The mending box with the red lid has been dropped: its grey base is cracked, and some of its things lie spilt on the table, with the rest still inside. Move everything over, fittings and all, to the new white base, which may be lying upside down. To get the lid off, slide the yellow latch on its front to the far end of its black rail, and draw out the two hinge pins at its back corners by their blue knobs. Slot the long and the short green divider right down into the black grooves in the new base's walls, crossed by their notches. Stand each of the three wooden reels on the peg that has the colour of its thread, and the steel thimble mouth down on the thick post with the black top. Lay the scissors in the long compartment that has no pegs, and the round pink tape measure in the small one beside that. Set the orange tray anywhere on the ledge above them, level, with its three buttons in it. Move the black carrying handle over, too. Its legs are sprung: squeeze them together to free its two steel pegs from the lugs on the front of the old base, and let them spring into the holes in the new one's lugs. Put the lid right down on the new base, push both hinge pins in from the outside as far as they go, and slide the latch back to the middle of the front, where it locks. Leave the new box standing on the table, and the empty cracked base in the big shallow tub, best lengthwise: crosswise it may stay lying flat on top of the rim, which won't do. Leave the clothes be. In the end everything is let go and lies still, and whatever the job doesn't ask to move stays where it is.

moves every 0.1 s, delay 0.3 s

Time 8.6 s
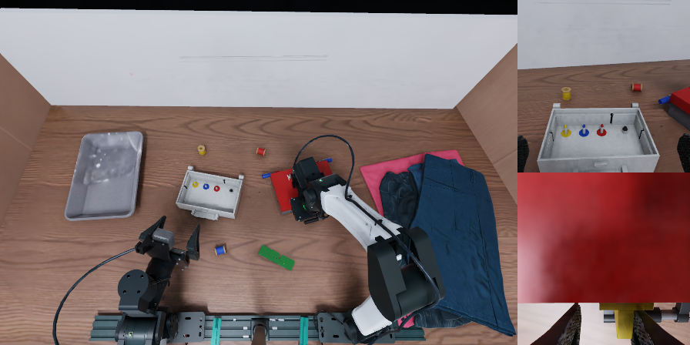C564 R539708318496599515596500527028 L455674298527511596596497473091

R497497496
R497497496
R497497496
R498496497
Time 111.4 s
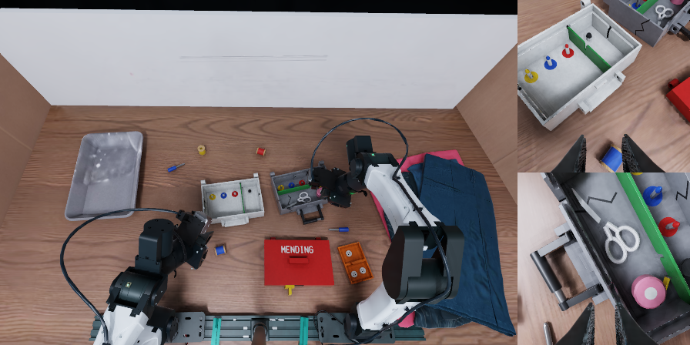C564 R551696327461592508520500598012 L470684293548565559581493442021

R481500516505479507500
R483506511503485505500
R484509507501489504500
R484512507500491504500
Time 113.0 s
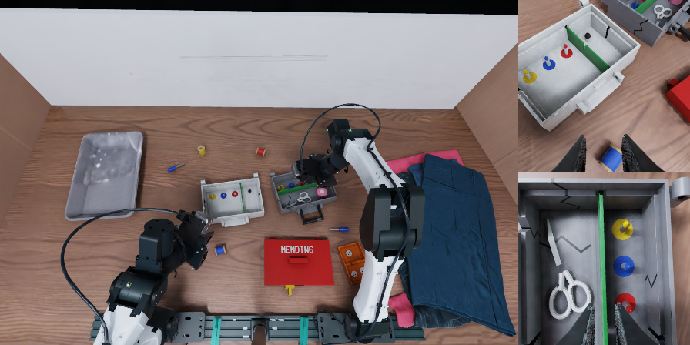C564 R540702339451587495478493597012 L470684293548565558581493441021

R494502500
R496501500
hold
hold
hold
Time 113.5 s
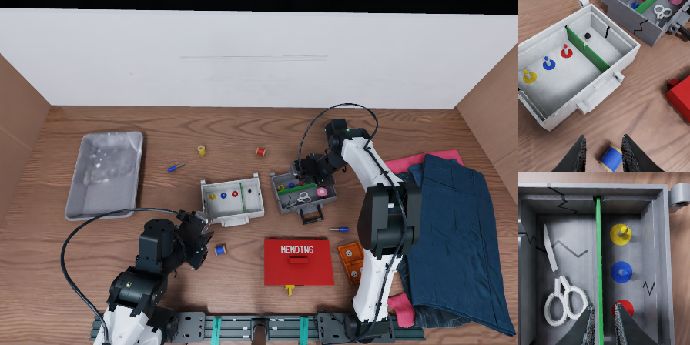C564 R538703340450586494477493597012 L470684293548565558581493441021

hold
R498504498499500500500
R496507498498500500500
R495509497497500500500
R495510497497500499500
R495509498497501499500
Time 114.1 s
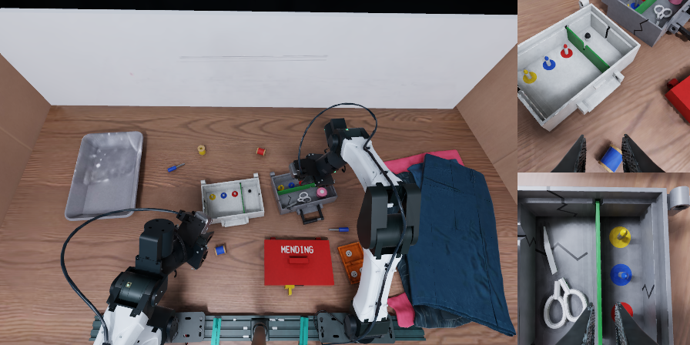C564 R538703340449586493477494597012 L470684293548565558581493441021

R495508498
R496508499497501499500
R498506499497502499500
R499505501
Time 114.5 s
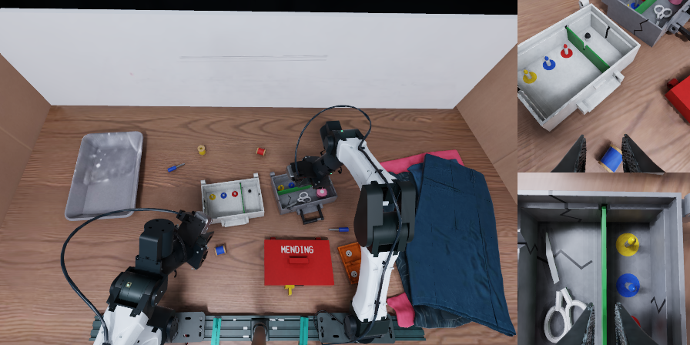C564 R536706339449586490475496597012 L470684293548565558581493441021

R500501500
hold
hold
R500502500
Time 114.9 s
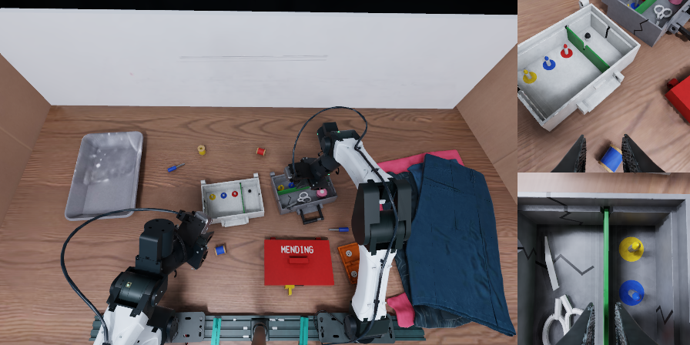C564 R535708338450586488474498597012 L470684293548565558581493441021

R499505500
R499507500499501500500
R499509499
R498511498497500499500
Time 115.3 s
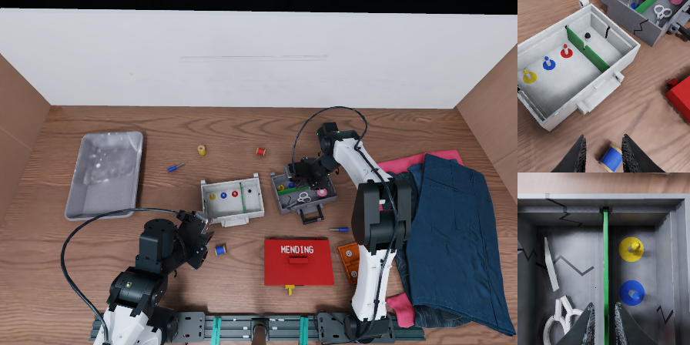C564 R535708338450586488475499597012 L470684293548565558581493441021

R498512498
R497512499
R498510501499501500500
R499507500
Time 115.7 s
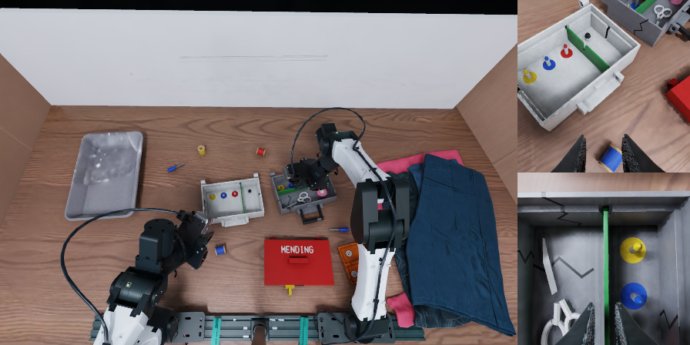C564 R534710338450585487475500597012 L470684293548565558581493441021

R500506499
R500503500
R500503500
R500503500
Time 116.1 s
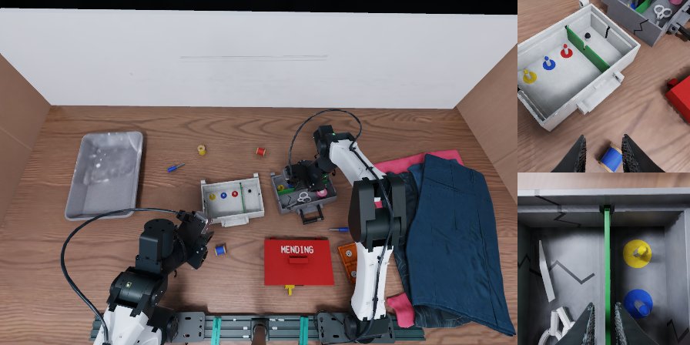C564 R533712338450585486475502597012 L470684293548565558581493441021

R500503500
R500503499
R500502499
R500502498
R500502498
R500502498
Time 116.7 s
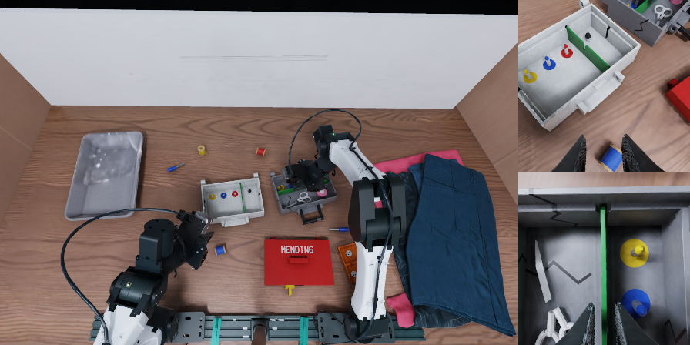C564 R533712338450585486476501597012 L470684293548565558581493441021

R501502498
R500501498
hold
hold
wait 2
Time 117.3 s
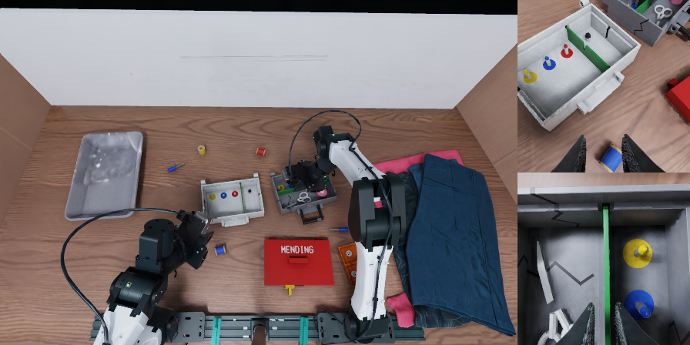C564 R533713338450585486476502597012 L470684293548565558581493441021

R500500500500500500494
R500500500500500500494
hold
hold
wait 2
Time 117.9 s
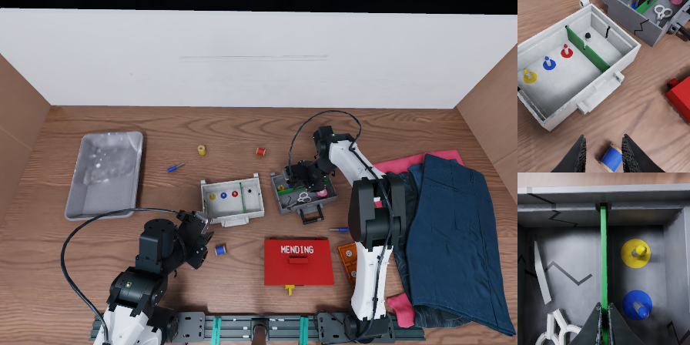C564 R533713338450585486476502597003 L470684293548565558581493441021

R500500500500500500496
hold
hold
hold
hold
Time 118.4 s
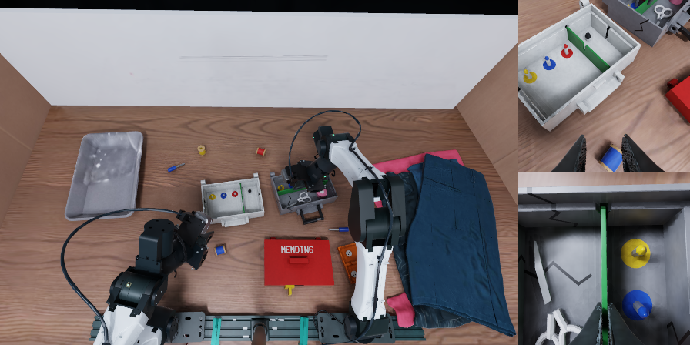C564 R533713338450585486476502597002 L470684293548565558581493441021

R500494501501500500498
R500488501502500500498
R500482502504500500498
R500476502505500500498
R500471501505500500498
R500465501506500500498
R501463502507500500498
R501462503508500501498
R500469503507500500498
R500475503506500500498
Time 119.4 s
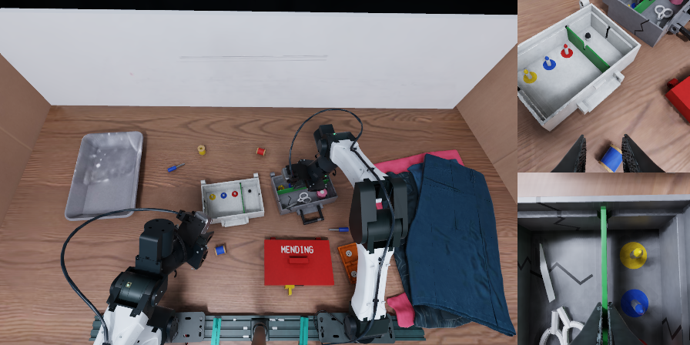C564 R533709338450585487476501597002 L470684293548565558581493441021

R501481502504500500498
R501482502504500500498
R501482503504500500498
R501482503505500500498
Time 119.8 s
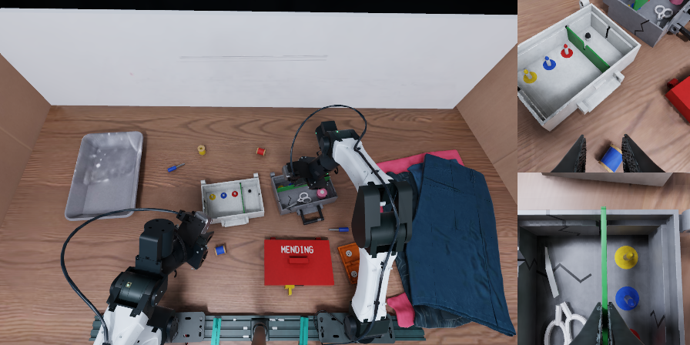C564 R533705338449586489476498597003 L470684293548565558581493441021

R500484504505500500498
R500488503504500500498
R501495502
hold
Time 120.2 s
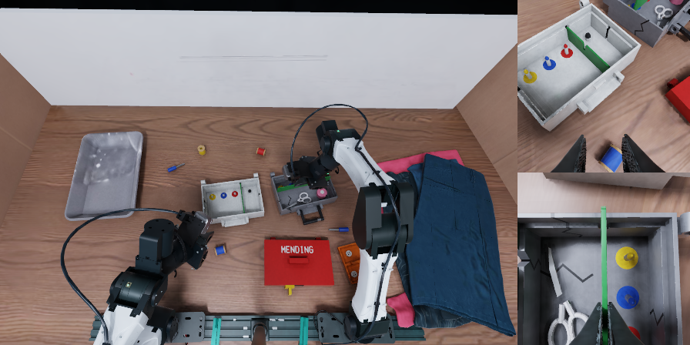C564 R533703338449586490476497597003 L470684293548565558581493441021

hold
hold
hold
hold
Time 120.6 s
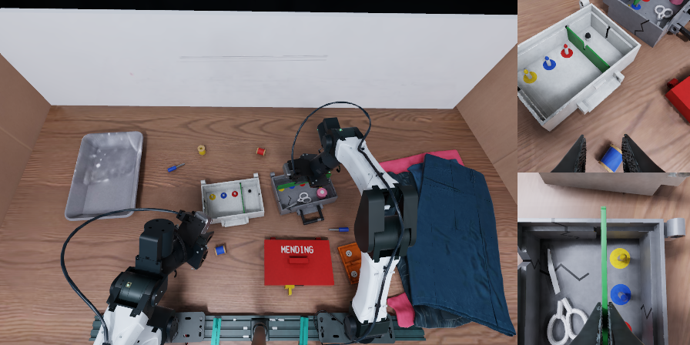C564 R533700338449586493476494597003 L470684293548565558581493441021

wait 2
R500487500503500500498
R500473500505500501498
R482462497505500501498
R464456495503501502498
R452468494
R451482492499503502498
R456493491497505502498
R470495496498505501498
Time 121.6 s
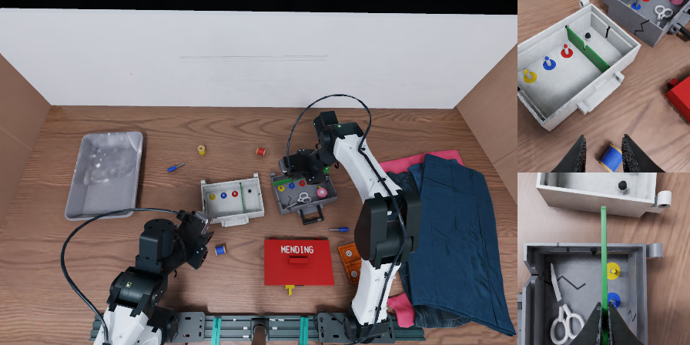C564 R527691337449586496475490596003 L470684293548565558581493441021

R470496496498505501498
R466496497499505501498
R458496496499504501498
R468497497498503501498
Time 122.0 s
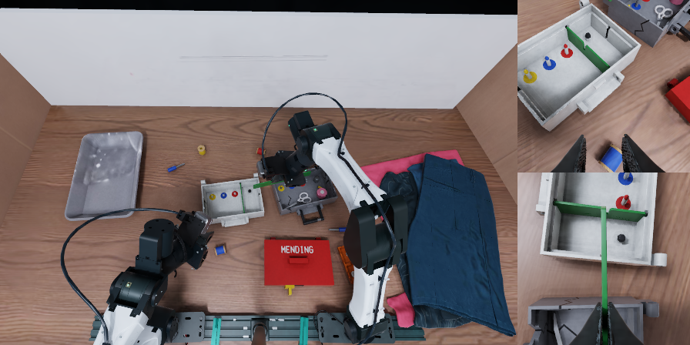C564 R513688334449586494476492597003 L470684293548565558581493441021

R468501498498504501498
R465506498497504501498
R460509497496504500498
R467511496496503499498
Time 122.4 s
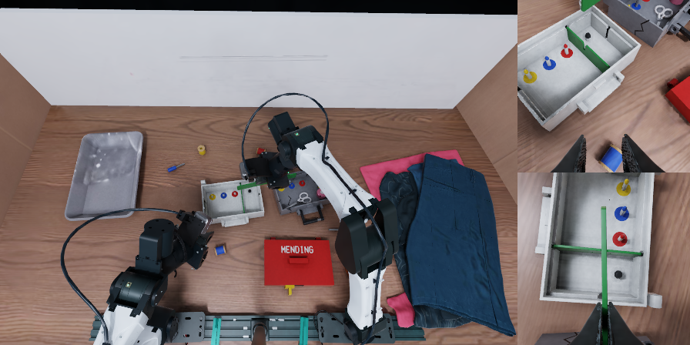C564 R501685332447585496477491597003 L470684293548565558581493441021

R468516497496504499498
R466519498496505499498
R463520498496504499498
R469520496495503499498
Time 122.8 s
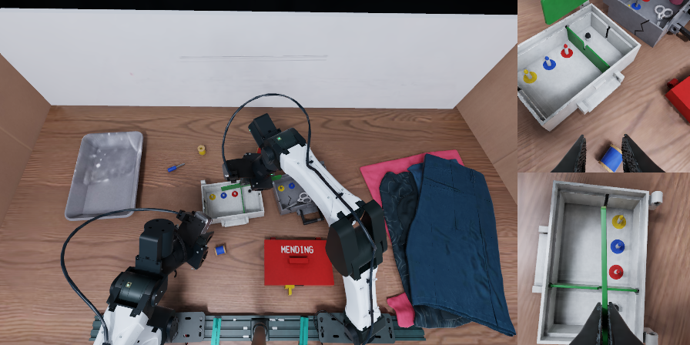C564 R490684330446584496478491597003 L470684293548565558581493441021

R479525499495503499498
R488528503496504499498
R491530503496503498498
R493531499495502497498
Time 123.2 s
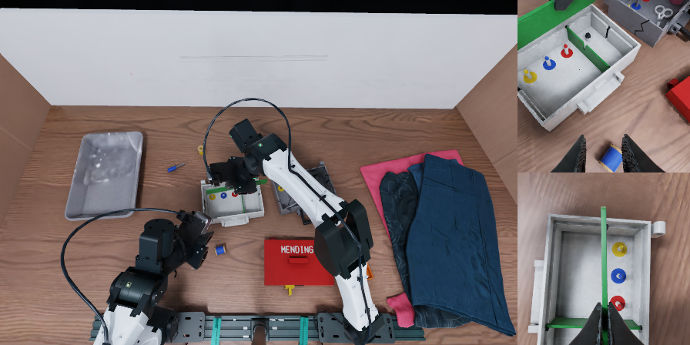C564 R479687329446584495480492598003 L470684293548565558581493441021

R494532497495501497498
R495530497496501497498
R496529497496501497498
R497530495495501497498
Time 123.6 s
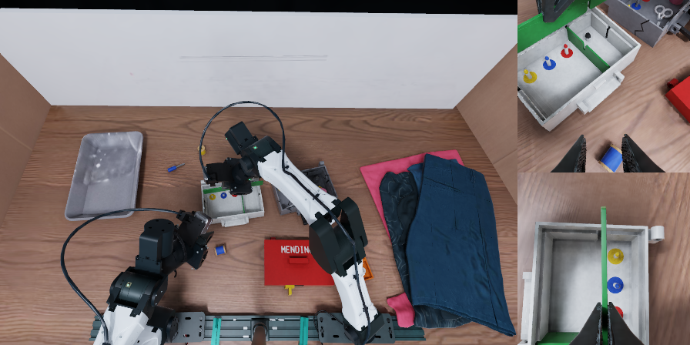C564 R477690330445584496482493598003 L470684293548565558581493441021

R498532495495501497498
R499532494494500496498
R499529495495500496498
R500525495495500497498
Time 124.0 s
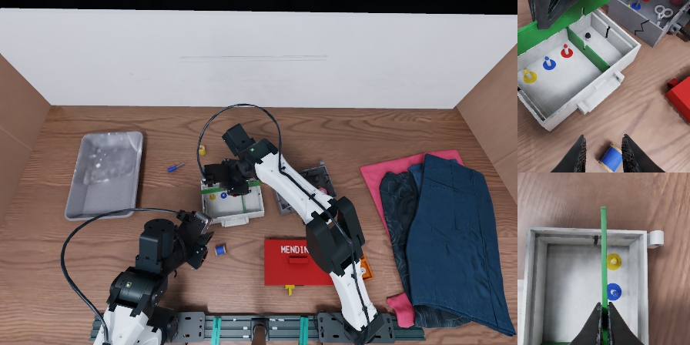C564 R475692330445583497483492598003 L470684293548565558581493441021

R500521496496500497498
R500520496496500497498
R500520496496500498498
R500520496496500498498
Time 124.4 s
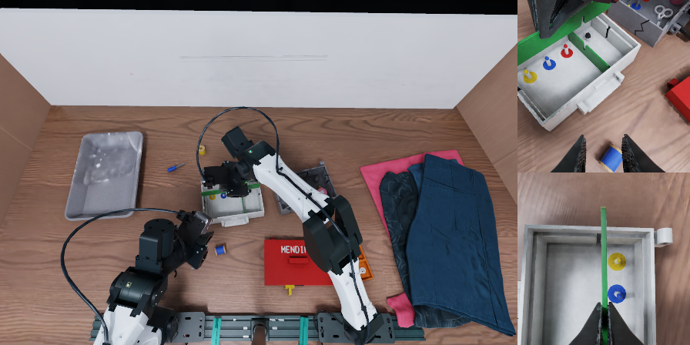C564 R475695330446584496483494598003 L470684293548565558581493441021

R500517496497500498498
R500512497
R500505498
hold
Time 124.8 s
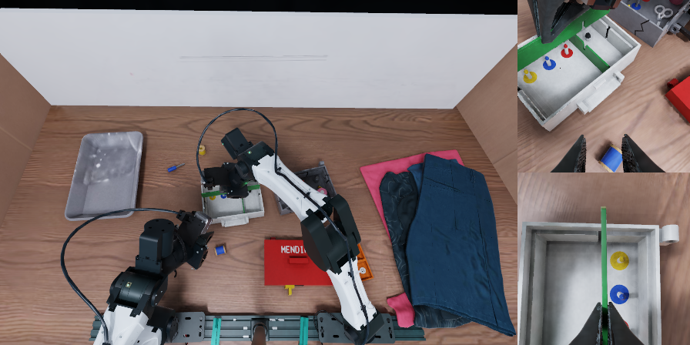C564 R475698330447584495483496598003 L470684293548565558581493441021

hold
hold
hold
hold
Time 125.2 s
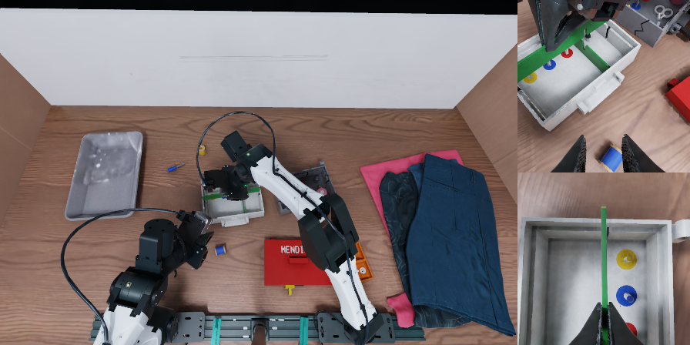C564 R475700329448585493483497598003 L470684293548565558581493441021

R500501501499501500498
R500503501
R500506502499502500498
R500508502498502499498
R502510501497502499498
R502511501497502499498
R501506502
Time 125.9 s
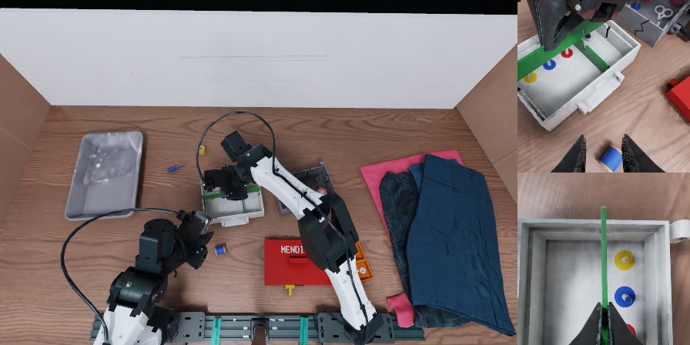C564 R474701329447585494484497599003 L470684293548565558581493441021

R501503502
R501502502
R501501502
R501501502
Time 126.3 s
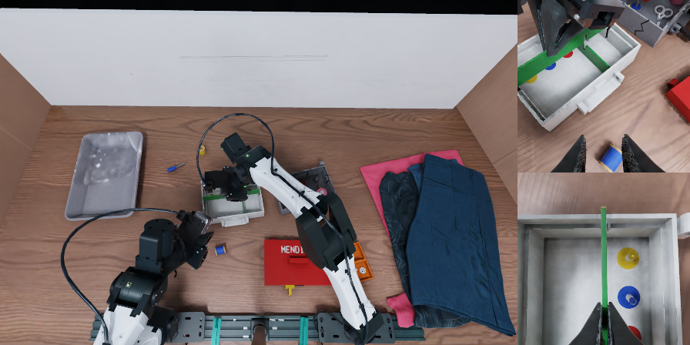C564 R474703329448585493485500599003 L470684293548565558581493441021

R501501502
R501501502
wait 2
R499498500
R499498500
